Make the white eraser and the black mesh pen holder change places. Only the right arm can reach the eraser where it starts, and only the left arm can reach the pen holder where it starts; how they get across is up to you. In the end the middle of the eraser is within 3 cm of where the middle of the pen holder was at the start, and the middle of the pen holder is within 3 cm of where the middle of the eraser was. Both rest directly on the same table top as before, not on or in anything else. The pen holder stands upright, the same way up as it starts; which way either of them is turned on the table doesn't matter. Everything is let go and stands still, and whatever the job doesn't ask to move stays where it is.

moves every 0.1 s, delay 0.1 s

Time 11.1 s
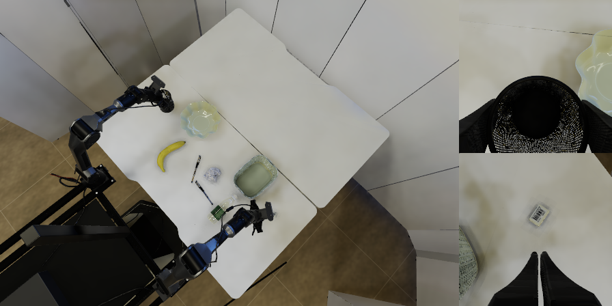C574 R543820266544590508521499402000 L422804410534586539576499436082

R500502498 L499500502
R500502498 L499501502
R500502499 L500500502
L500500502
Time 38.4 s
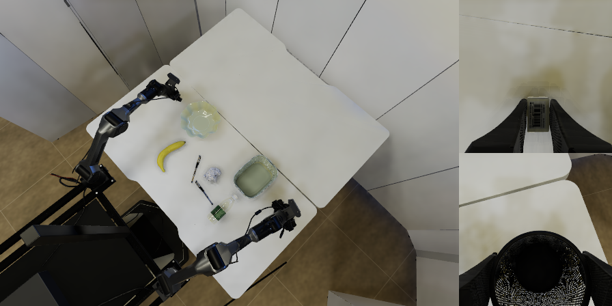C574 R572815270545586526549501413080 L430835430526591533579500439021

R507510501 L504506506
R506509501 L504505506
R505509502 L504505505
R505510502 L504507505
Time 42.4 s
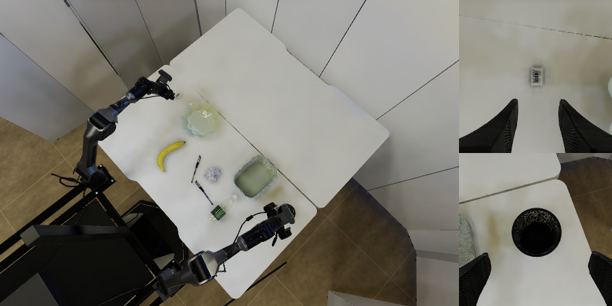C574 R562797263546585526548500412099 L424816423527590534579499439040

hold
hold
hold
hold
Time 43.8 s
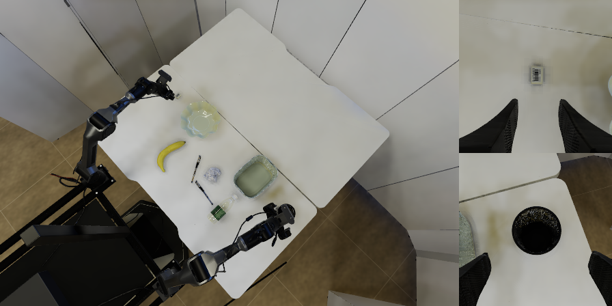C574 R561797263546585525548500412099 L424816423527590533579499439040

done
